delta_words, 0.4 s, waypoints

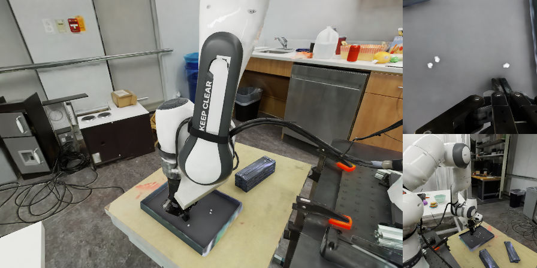R -67 491 424, 0 100 0, -78 0 -63, 5. Camera 398, -2 47 88, 100 4 0

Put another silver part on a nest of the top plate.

R right 25 up 60 away 18 tipaway 0 close 5
